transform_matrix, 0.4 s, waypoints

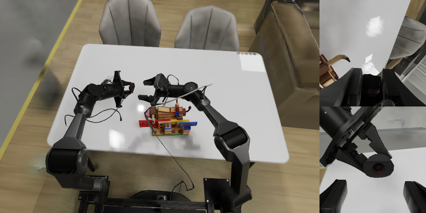R 395 119 250, 15 95 -28, 99 -17 -4, 65. L 412 193 238, 62 -46 -63, 73 5 69, 20. Camera -101 13 960, 51 4 -86, 7 -100 0
right matrix: 0.082 0.986 0.148 0.395 0.270 -0.165 0.949 0.119 0.959 -0.037 -0.279 0.250; gripper: 0.065
left matrix: 0.285 0.727 0.625 0.412 0.886 0.049 -0.461 0.193 -0.366 0.685 -0.630 0.238; gripper: 0.020

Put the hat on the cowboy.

right matrix: 0.160 0.939 0.305 0.354 0.334 -0.342 0.878 0.025 0.929 -0.039 -0.368 0.237; gripper: 0.066
left matrix: 0.481 0.601 0.639 0.422 0.874 -0.270 -0.404 0.169 -0.070 0.753 -0.655 0.257; gripper: 0.000
